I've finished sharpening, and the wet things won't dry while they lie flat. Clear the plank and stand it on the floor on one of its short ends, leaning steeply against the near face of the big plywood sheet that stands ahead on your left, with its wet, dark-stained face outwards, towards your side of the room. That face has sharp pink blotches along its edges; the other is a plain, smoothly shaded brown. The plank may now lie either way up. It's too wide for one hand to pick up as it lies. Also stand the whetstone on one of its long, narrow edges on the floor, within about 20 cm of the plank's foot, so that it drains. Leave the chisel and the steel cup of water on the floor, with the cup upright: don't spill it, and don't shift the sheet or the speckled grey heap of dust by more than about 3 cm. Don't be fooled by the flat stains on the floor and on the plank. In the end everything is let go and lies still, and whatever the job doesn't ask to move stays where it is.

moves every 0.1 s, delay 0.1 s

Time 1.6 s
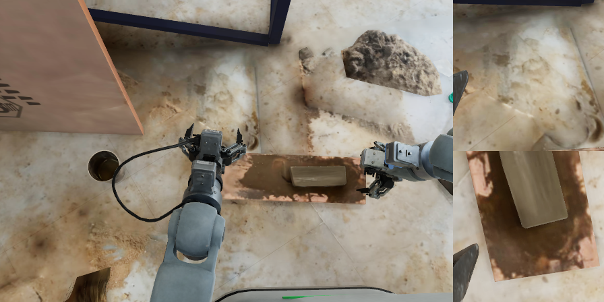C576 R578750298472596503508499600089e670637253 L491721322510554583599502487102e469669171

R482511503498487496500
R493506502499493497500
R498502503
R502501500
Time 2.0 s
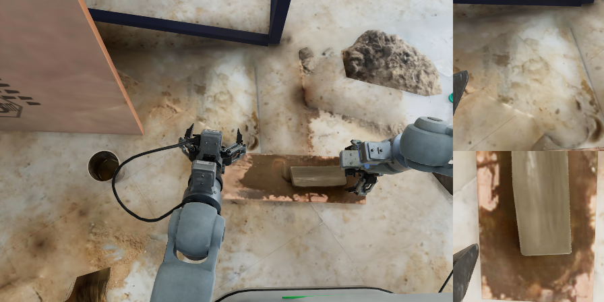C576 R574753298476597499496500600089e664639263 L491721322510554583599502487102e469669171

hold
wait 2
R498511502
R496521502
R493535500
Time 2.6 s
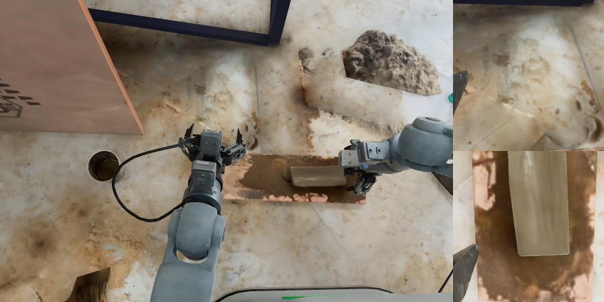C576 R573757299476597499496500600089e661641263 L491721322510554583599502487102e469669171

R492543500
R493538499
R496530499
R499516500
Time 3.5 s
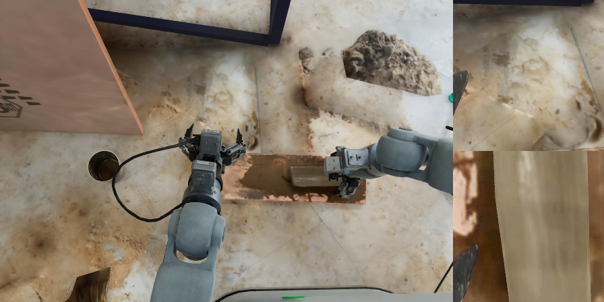C576 R569772299476597499497500600089e654649264 L491721322510554583599502487102e469669171

R499500500500500501460
R501500500500500500462
R501500501500500500481
R501500500500500500488
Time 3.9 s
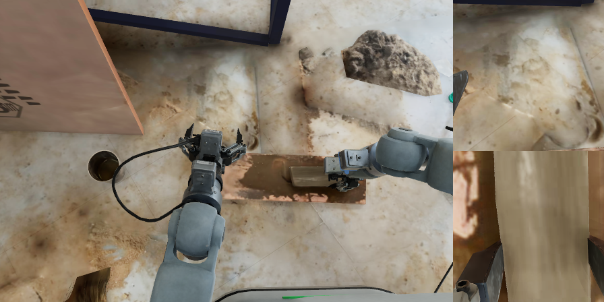C576 R569772299475597499496500600052e655649264 L491721322510554583599502487102e469669171

R501500500500500500488
R501500500500500500488
R501488500
R501476500
R489460501498505503490
R479450501496510506490 Le491498502
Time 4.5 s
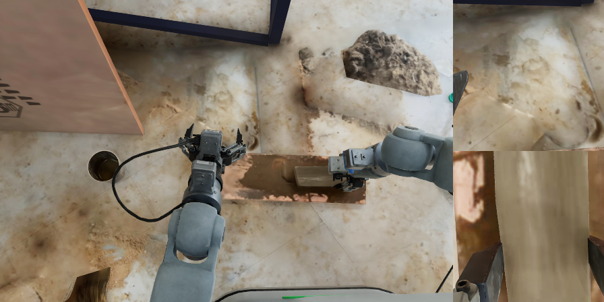C576 R571765298476597498500502600052e657645265 L491721322510554583599502487102e468668171

R472461502494516509490 Le489497503
R473477503493519509490
R476487499492520509490
R474488498492521509490
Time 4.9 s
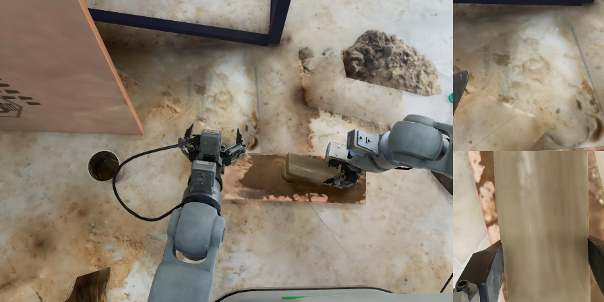C576 R561754298463593495527515595052e659641266 L491721322510555583599502487102e467668171

R472488499492522510490e501507493
R471487499492521510490
R472487499491521510490 L503500498496501496500e487497506
R471486499491522510490 L506501495492502493500e483498509
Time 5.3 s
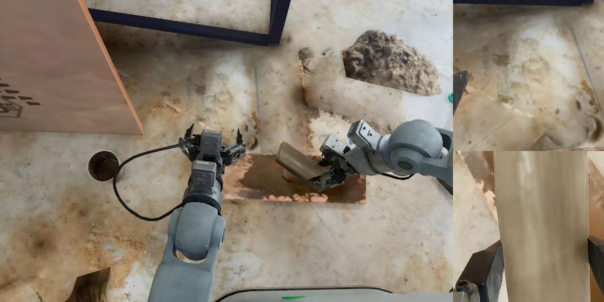C576 R551751296451587497553533578052e660645262 L492722321512556582599498486102e465668172

R470486499492522510490e500508491 L508498494488504490500
R469485498492521511490e499505495 L510498492484504486500
R471485497492520510490 L508495494483504485500
R471486497491521510490 L508496494483505485500e416462549
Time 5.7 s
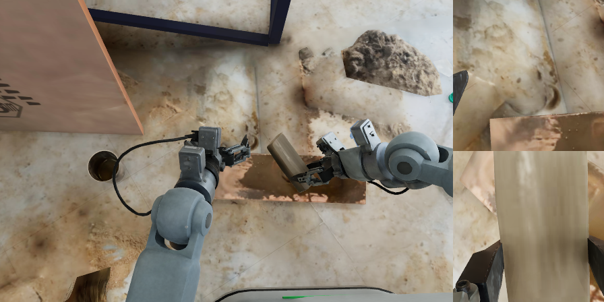C576 R541747296440580505570549552052e660649256 L498721318530568567595474484102e452664181

R468484497491522511490 L509501490480506485500e420454555
R468484498491522511490e494515486 L509503488479506485500e439455554
R470485497492521511490e493515486 L508503490481506485500
R471485497493519510490 L508504490481505485500
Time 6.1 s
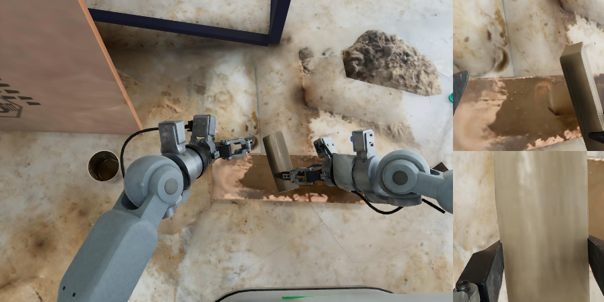C576 R530743295433573516574564521052e658655250 L504721313554573543583446488102e427649202

R476487496493515508490 L514511492481505486500e474465555
R479487497495512507490 L518517495482505487500e484472561
R487490501498506504490 L527532501489503493500
R492493499 L531543509496501499500
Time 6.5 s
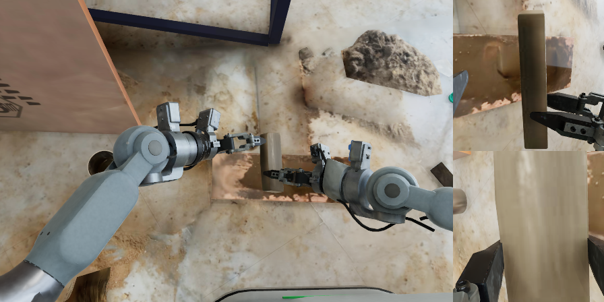C576 R524740293432570522572570502052e656659246 L513728312569569524571430497102e421641220

R495494502 L534535505
R495494502 L522525506e511510521
R495494502 L508513505e502498516
R495494502 L502505500
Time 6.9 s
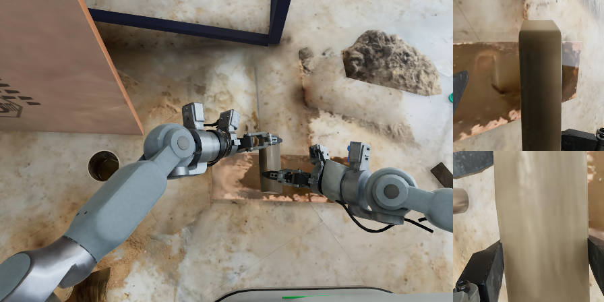C576 R524740293432569522572570502052e656660246 L524738314570568522570429498102e426648228

R496494501
R497496501
R498498501
hold
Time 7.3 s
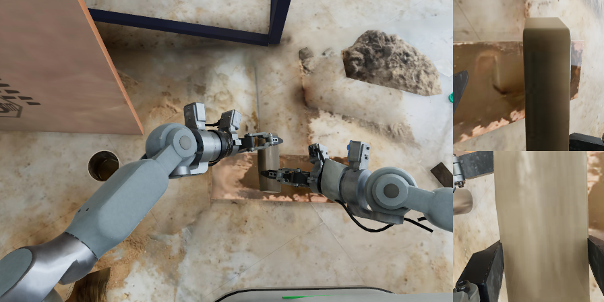C576 R523739294431569522571570503052e655660246 L523739314570568522570429498102e427647229

hold
hold
hold
L500500500500500500460
L500500500500500500460
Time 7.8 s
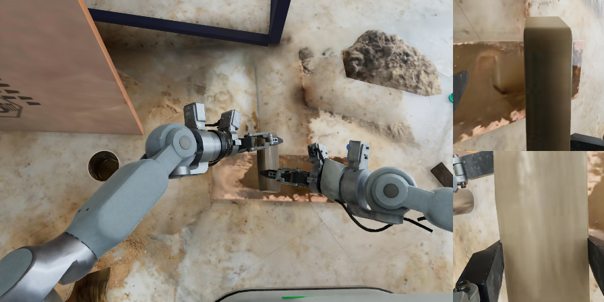C576 R523739294431569522571571503052e655660246 L523739314570568522570429498092e427647229

L500500500500500500460
L500500500500500500460
L500500500500500500460
L500500500500500500464
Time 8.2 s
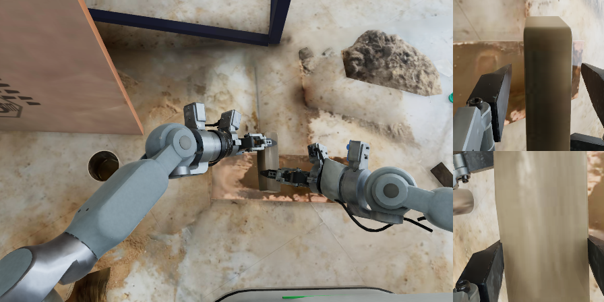C576 R523739294431569522571571503052e655660246 L523739314570568522570429498032e427647229

L500500500500500500480
L500500500500500500486
L500500500500500500486
L500500500500500500486
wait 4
R500500500500500500536
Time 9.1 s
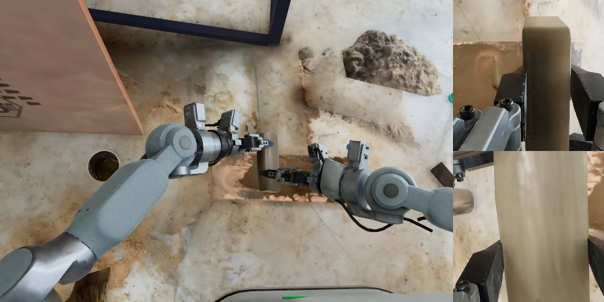C576 R523739294431569522571571503052e656660246 L523739314570568522570429498026e427647229

R501499499500500500536
R510492496500500500528
R520487492500500499510 L502498501e494487512
R537480491501497499500 L488497497499497502490e487478507
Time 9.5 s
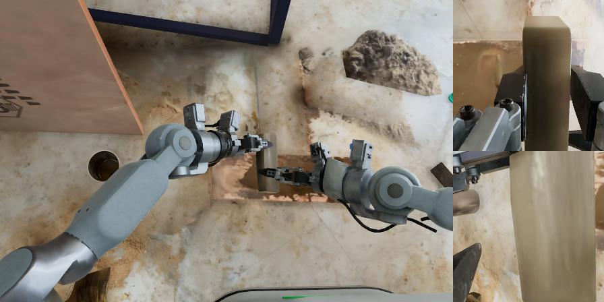C576 R526734294430568523570571504087e660656245 L524739313570568522570428499026e425645229

R548475488502493499500 L472498492498495505490
R550494500507486498500 L456498487497491506490
R544513508510479499500e517477499 L449497482495488506490
R544532514510477498500e506488508 L440496482494486508490
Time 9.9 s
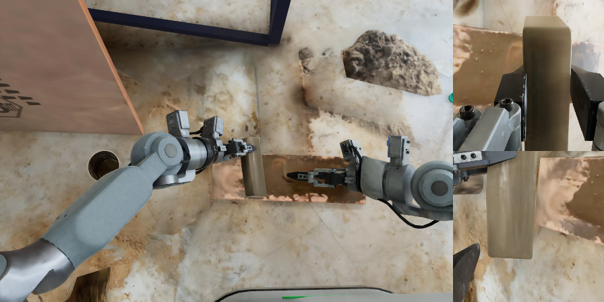C576 R542729292425564513565571526087e670645244 L506739308560575526576435511026e418634225

R543539519510478497500 L439495482494486508490
R541540519510478497500 L439495481495487508490
R540539518510478497500 L438497480495486509490
R540540518510478497500 L438497480494486509490
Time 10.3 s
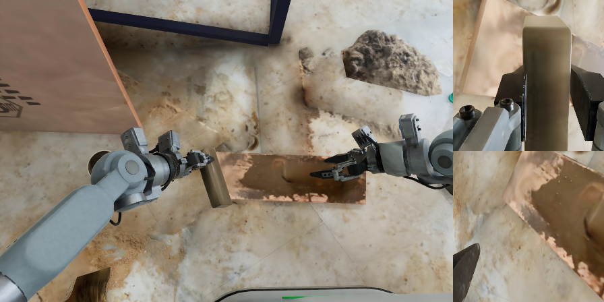C576 R554740299422563499552565555087e669643249 L483738301547583530578445529026e412620217

R539539519510478497500 L438497480494486509490
R540539519510478497500 L436497481494486509490
R541538520511478497500 L436498479494486509490
R541537519510479497500 L435499478494485509490
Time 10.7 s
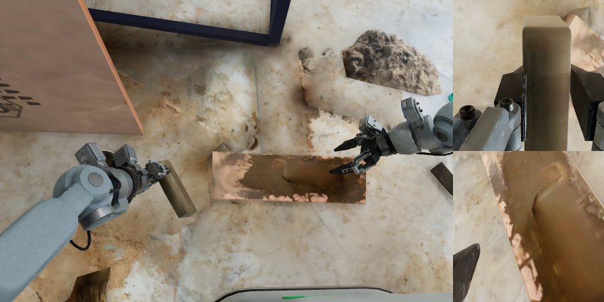C576 R568754306426565481524552582087e659645263 L454736293528591530576460551026e409603212

R539536518510480497500 L434499478494485509490
R533530515508485497500 L432500479494485509490
R527523511505490497500 L429501479494485510490
R518514506503495497500 L429506482494486510490
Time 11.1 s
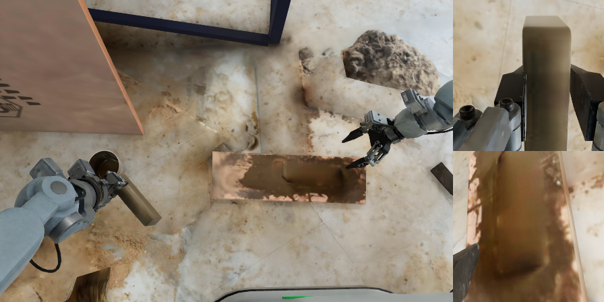C576 R578764312433568471503541591087e648648271 L429736284511596526568474568026e409594210

R510508502 L429510484494486509490
R506505499 L429516489495487508490
R505504499 L430521491495488508490
R505504499 L431525493496488508490
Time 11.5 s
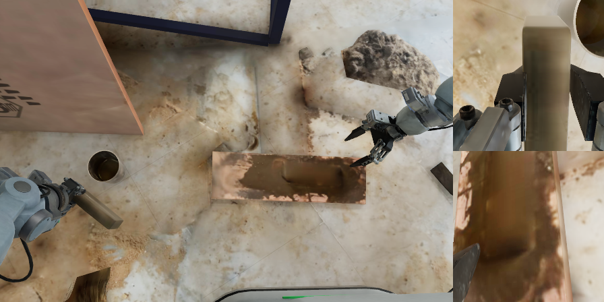C576 R580765313434569471502540592087e646648273 L403742279497598519558487580026e409597211

R504503499 L430525497496489507490
R503502499 L431527498496489507490
R502502499 L430527499497489508490
L443535498498491507490
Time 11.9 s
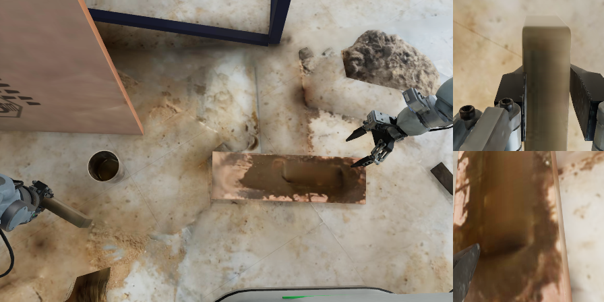C576 R581766313434570471503540592087e646648273 L379754277487598511548496588026e411612214

L455542499499493505490e515556511
L475537499499495503490e515547508
L485528498500496502490
L488515499
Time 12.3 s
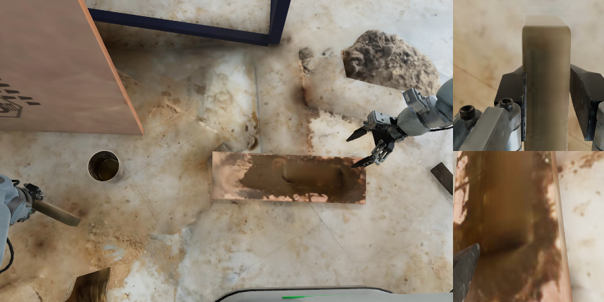C576 R581766313434570471503540592087e646648272 L370770277483598509543499590026e415629218

L491507500
L492501500
L494499500
L495498500
